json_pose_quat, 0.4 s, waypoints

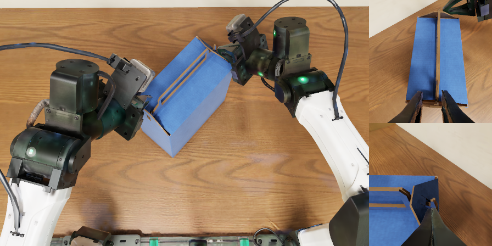R 445 -54 251, 56 67 -49, 77 -64 -1, 0. L 296 119 324, 59 -47 -66, -62 -78 0, 22. Camera 53 36 883, 32 0 -95, 0 -100 0
{"right": {"position": [0.445, -0.054, 0.251], "rotation": [0.219, -0.782, -0.361, -0.458], "gripper": 0.000}, "left": {"position": [0.296, 0.119, 0.324], "rotation": [0.134, 0.859, -0.299, 0.393], "gripper": 0.022}}

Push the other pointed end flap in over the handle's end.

{"right": {"rotation": [0.221, -0.781, -0.360, -0.460]}, "left": {"position": [0.264, 0.137, 0.294], "rotation": [0.171, 0.825, -0.306, 0.444]}}
